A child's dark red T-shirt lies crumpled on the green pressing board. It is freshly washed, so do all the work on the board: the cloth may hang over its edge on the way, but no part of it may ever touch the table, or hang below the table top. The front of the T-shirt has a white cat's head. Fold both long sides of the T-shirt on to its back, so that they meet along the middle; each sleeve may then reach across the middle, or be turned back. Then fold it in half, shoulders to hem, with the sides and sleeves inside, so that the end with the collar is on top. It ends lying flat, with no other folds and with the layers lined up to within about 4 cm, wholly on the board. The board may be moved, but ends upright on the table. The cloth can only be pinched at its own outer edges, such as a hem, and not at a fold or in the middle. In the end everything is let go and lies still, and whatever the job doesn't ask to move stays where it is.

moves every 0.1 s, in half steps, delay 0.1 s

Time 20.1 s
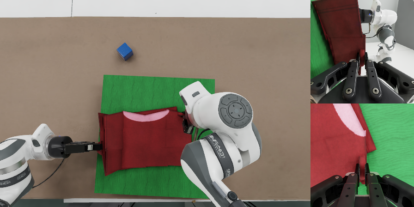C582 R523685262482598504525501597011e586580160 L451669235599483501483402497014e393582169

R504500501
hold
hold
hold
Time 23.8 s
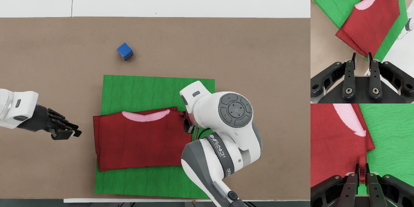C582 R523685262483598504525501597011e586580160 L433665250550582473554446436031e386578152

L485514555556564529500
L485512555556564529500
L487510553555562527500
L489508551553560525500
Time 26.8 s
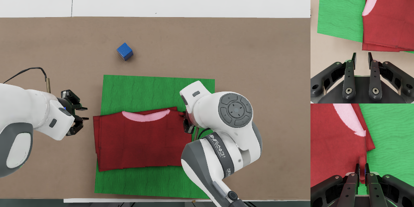C582 R523685262483599504525501597011e586580160 L443669262520598502518499402031e389578151

L572582495501488506500
L529590501499492504500
L505586503498492502500
L500562500498492500500
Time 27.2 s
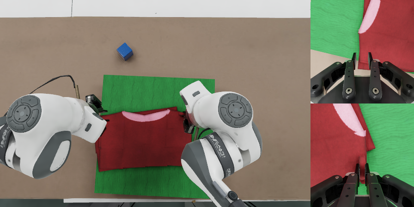C582 R523685262483599504525501597011e586580160 L452681261516599504520501402031e394579154

L502542498498494498500
L504520497497494496500
L506508499497494496500
L506504499497494496500
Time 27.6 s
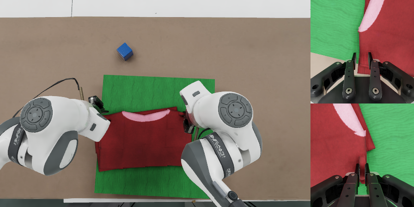C582 R523685262483599504525501597011e586580160 L451686261515599505520501402031e395579156

L506504499497494496500
L506504499497494496500
L506504499497494496500
L506504499497494496469
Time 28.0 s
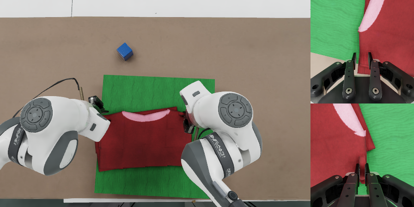C582 R523685262483599504525501597011e586580160 L451686261515599504521501402031e395579156

L504504499497496496469
L502504500500498498470
L500502500500498500487
L502500500500500500488
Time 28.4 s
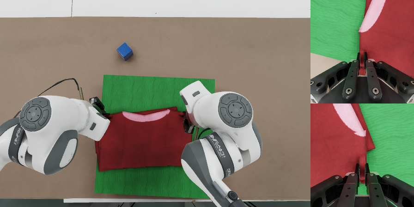C582 R523685262483599504525501597011e586580160 L452686261516599504523500403011e396579156

L502500500500500500488
L500500500500500500488
hold
hold
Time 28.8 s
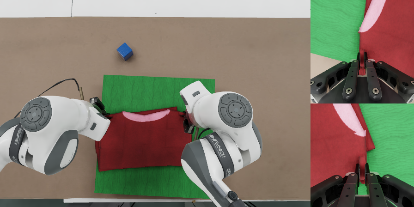C582 R523685262483599504525501597011e586580160 L452687261517599504523500403011e396579156

hold
R499486496501498504490 L502486498499502496490
R499474494501498508490 L501472496501502494490
R499436484503494518490 L503434485502506487490
R499402472505490528490 L506396475505512481490
R506364452507484531490 L507354456506520477490
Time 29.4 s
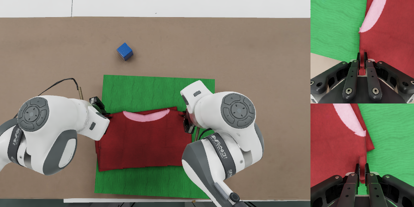C582 R522681262479598505524501597011e588579156 L453683262520598505523500403011e393579154

R517340432509478531490 L506328440508526476490
R520328419511476530490 L506314430508530478490
R521324411513474528490 L509312423509532480490
R520324415512478524490 L514314429509528484490
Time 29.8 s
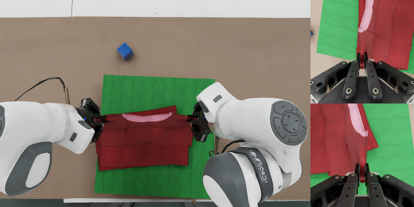C582 R525656255467594507515498599011e594578142 L455658255531595507513503401011e384578144

R519326424512484520490 L517318436510526488490
R517326434513488516490 L519320448511522492490
R513322445512492512490 L521320456510520496490
R510324454512494510490 L520326462510516498490
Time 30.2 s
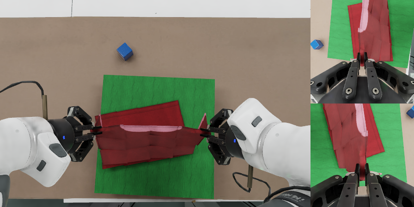C582 R530631245461591512510492599011e600579127 L459631248537592510504509400011e378579136

R511328459510496508490 L518330466508514501490
R511362470507498505490 L512362474507510503490
R510394478 L504394479505506503490
R507438491 L498438488
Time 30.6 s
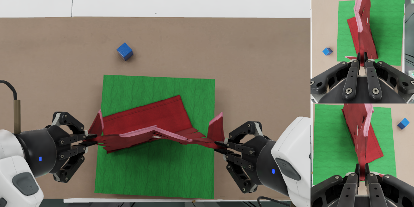C582 R531609239458589515509487599011e602580121 L462609244540591512499514401011e378579135

R504468497 L493470495499502506490
R500486502 L491488497497500507490
R501492504 L490494500497500507490
R501492504 L490494500497500507490
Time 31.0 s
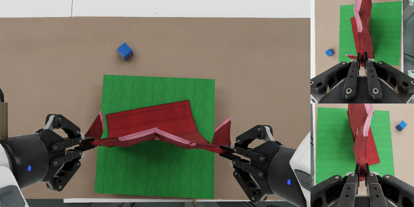C582 R532606238458589516509487599011e603580121 L463606243540591513498514401011e378579135

R501492504 L489492498499500506490
R499492504 L490492500
R499494504 L490496502
R499496506 L492498501
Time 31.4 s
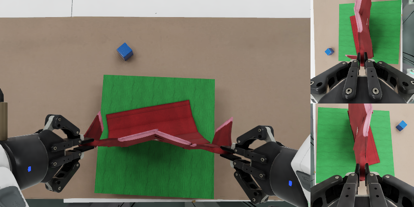C582 R532605238458589516509487599011e602580121 L462605243538592512498514401011e378579136

R499500506 L494502503
R499502506
R499502504
hold
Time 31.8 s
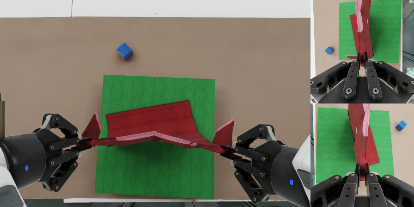C582 R532605239458589515509487599011e602580121 L461605243537592512498514401011e378579136

hold
hold
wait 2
R500484486 L500482488498500500490
R500466476 L502466477
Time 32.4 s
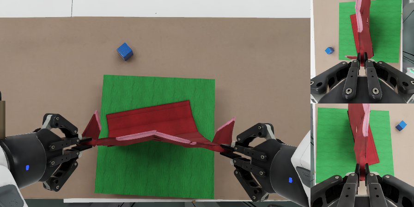C582 R532605239458590515509487599011e602580122 L461605243537592512498514401011e378579136

R499426449496500501490 L502426451494502499490
R499392425494500501490 L502392429492502499490
R499372403492498501490 L504370406490502500490
R496364387490498502490 L505362391489502498490
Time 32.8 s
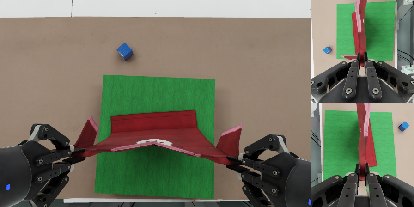C582 R532592230459590512508491599011e602580122 L460593235536593508497510401011e378579136

R492380372490496504490 L509378375487504498490
R485398358491496506490 L508398362487504496490
R482420349491496508490 L509418352487504496490
R478432339489496508490 L505432345487504494490
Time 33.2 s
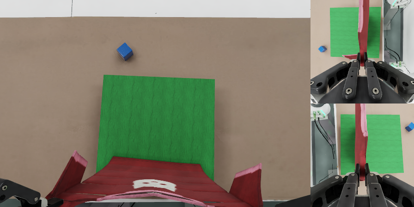C582 R533576212461592507508495600011e603580120 L460577217535594503497505400011e378579135

R480452337492496510490 L500450340489504494490
R480466339493496509490 L498466338493504493490
R481488343495496509490 L497488342495504495490
R483504347495496509490 L497506342495504495490
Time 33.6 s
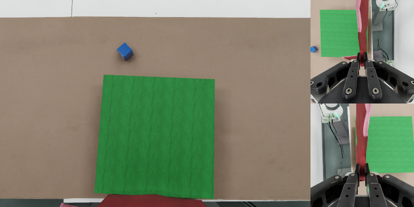C582 R531569191461592504507498600011e605583113 L460569196535594500496502400011e375581130

R484518352496496511490 L495524346495504495490
R485530356496496511490 L495534353495504495490
R490544382498498511490 L495546377497504494490
R491554404498498511490 L497556401497502494490
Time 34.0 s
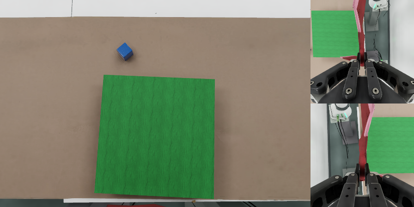C582 R530570172461592504506498600011e609587105 L458570177535594500495501400011e369584122

R494560456496498511490 L502562453497502494490
R492562499496498511490 L510564496497500492490
R491554552496498513490 L516558546497500492490
R493546587498498513490 L516550582497500492490
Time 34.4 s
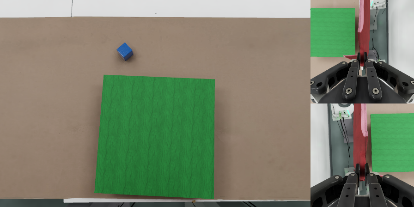C582 R530577169462592504508499600011e611590100 L458577175534594499497500400011e364587118

R499540612500496512490 L513544607499502494490
R500534626499496508490 L513538624
R501534636501496506490 L517536631
R500536640 L519536633
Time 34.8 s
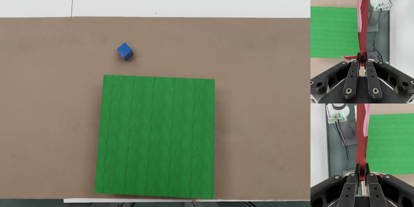C582 R531582186459591502509501600011e610588103 L458583191536593498498498400011e366585122

R500554640503498504490 L519554633
R504572637 L520568635504502499490
R505598635 L518592635
R509618632505498503490 L517614633
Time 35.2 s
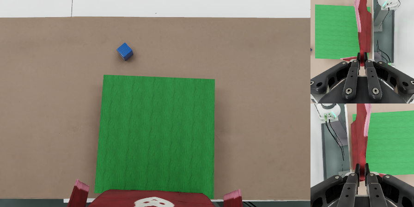C582 R532591207459591502510502599011e607584112 L461592211536593498499498400011e372582129

R511632630 L515630629
R512640628505500503490 L512636628504502497490
R512642626 L510640626
R512644624 L508640625504500497490
